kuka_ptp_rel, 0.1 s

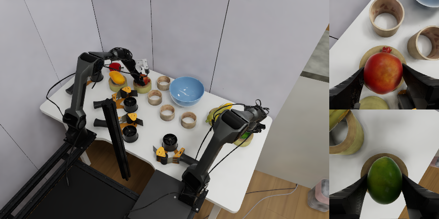R joints -19 114 -75 16 43 -53, 411 -405 70, 25 11 -96, 40 -92 0, 66. L joints 0 124 -88 -26 44 65, 479 242 69, 27 -30 -91, -74 -67 0, 76. Camera -435 -399 1144, 56 30 -77, 48 -88 1

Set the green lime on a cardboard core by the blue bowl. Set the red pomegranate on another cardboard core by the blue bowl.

R: PTP_REL {A1 0.38, A2 -0.67, A3 -0.71, A4 -0.31, A5 1.30, A6 0.81}
R: GRIP(40.9)
L: GRIP(52.0)
